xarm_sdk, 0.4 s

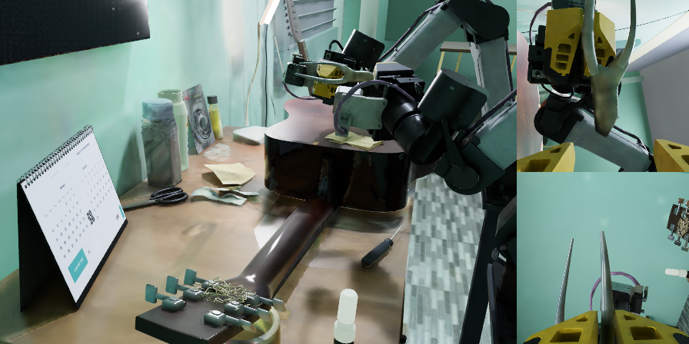R 354 51 279, 0 99 14, 16 14 -98, 10. L 253 78 278, 53 -81 26, -13 23 97, 50. Camera 136 891 433, 36 -86 -36, -92 -38 1
right.set_servo_cartesian([353.5, 51.4, 279.5, -81.8, -9.4, -1.4])
right.set_gripper_position(89)
left.set_servo_cartesian([253.5, 78.2, 277.9, 74.8, 1.0, 33.0])
left.set_gripper_position(446)

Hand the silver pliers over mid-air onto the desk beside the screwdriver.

right.set_servo_cartesian([353.5, 51.4, 279.5, -81.8, -9.3, -1.4])
right.set_gripper_position(0)
left.set_servo_cartesian([275.4, 49.6, 282.8, 76.4, -0.9, 36.0])
left.set_gripper_position(387)
